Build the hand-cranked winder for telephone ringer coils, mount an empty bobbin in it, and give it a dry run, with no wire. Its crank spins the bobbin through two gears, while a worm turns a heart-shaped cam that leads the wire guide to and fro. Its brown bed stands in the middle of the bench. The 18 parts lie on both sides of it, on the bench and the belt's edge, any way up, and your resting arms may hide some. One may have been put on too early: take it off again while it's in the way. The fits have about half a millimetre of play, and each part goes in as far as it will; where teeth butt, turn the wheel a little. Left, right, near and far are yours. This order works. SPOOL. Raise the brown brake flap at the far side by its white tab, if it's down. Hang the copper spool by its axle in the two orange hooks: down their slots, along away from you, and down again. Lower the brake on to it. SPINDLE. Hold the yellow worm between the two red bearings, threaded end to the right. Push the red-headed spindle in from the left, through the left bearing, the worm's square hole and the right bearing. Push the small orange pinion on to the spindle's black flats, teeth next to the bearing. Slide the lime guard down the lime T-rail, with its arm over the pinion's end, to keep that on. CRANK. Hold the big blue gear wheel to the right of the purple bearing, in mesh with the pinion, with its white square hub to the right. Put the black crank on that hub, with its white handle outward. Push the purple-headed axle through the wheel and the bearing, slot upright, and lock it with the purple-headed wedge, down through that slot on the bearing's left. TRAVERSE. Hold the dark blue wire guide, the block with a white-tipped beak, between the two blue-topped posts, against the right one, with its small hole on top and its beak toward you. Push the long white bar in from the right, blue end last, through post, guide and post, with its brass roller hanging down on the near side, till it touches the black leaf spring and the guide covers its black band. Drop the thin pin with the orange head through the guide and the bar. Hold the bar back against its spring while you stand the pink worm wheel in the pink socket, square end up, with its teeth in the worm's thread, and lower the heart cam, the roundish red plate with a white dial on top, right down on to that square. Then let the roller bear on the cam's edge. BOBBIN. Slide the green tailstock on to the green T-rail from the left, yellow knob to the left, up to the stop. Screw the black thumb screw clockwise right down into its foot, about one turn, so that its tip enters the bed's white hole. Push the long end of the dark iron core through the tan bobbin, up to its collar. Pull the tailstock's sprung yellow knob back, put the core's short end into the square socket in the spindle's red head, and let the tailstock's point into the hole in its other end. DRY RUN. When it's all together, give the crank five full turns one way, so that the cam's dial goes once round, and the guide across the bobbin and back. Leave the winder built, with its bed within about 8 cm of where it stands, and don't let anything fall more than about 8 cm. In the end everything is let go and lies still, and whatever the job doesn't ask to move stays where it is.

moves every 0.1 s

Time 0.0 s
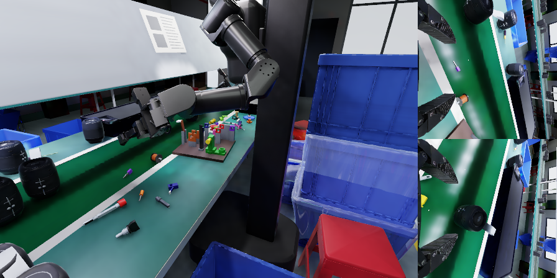C523 R493585661418556506507499600106e596536589 L424587447444560557573502569105e542526426

R507501499500500498500 L505501495498499497500
R514502497499501495500 L510502490496499495500
R531505494498502489500 L522504478490497489500
R544506491498502485500 L533507468485496483500e509468475
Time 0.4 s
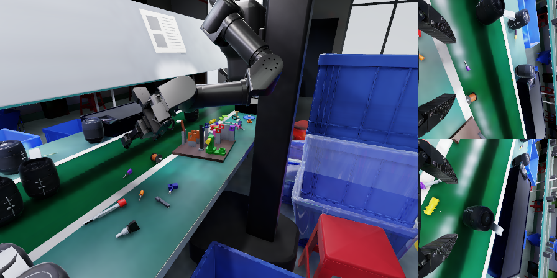C523 R501586659424565506509501600106e601533588 L430589441451572549570500571105e543521422

R558507489498503482500 L542507460481495479500e506461469
R565508487497503479500 L549509455478495476500
R568508486497503478500e531469501 L547507457479495477500
R567507487497503478500 L543506460481495479500
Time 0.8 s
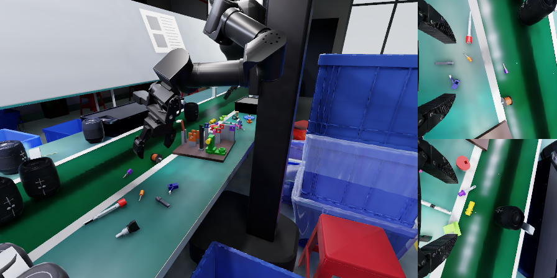C523 R527590654447584506514502599106e612522588 L450593423476595521563499577105e542508411

R568508486497503477500 L535505468485496483500
R568508486497503477500 L529505475488497486500
R564507486496503479500 L519504484492498490500
R560507487496503481500 L512502490495499494500
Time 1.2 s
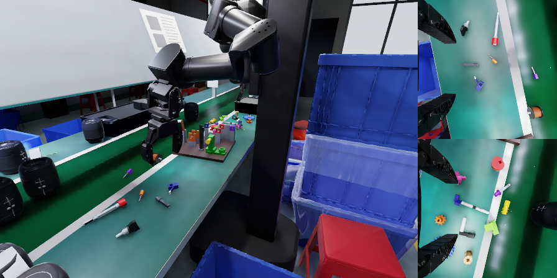C523 R554593649475597504520501598106e620511590 L460595414493600506560499580105e537504406

R549505490498502484500 L506501495497500497500
R540504491498502487500 L503501498
R525503493498501491500
R516502496499501494500
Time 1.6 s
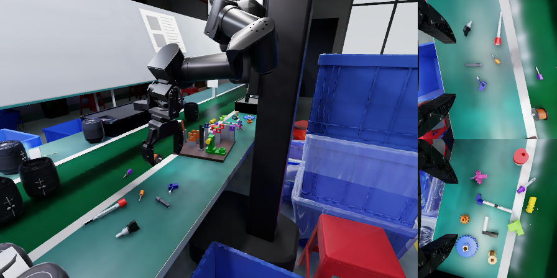C523 R568594646491600502522500597106e623505592 L461595413495600504560500580105e536503405

R507501498
R503501499
hold
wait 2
R497500496500497501500 L501500506501502501500
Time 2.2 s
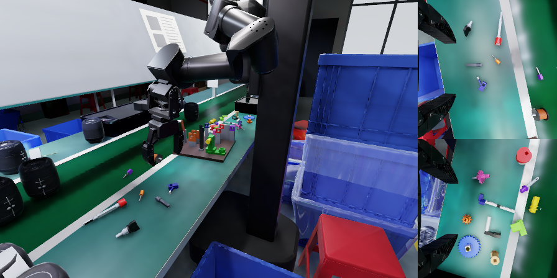C523 R569595646493600502522500598106e623505592 L461595413495600504560500580105e536503405

R493501491500495502500 L502501512502505501500
R484503479499490503500 L506503527503510501500
R476504470499486504500 L508504538504514502500
R467505459499481506500 L511505552506519503500
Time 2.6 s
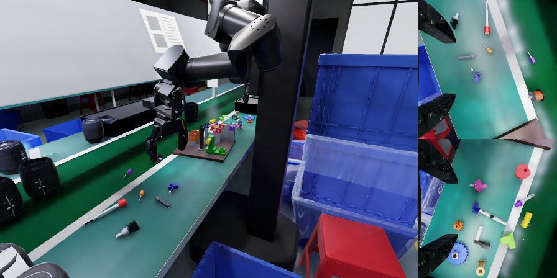C523 R561596637487599500505501600106e624503590 L462596425492599510573499569105e537501405

R462506453498478508500 L513506558507522503500
R461506449497477508500 L515506563508524503500
R462506450498477507500 L514506563507524503500
R464505453498478507500 L514505558506522503500
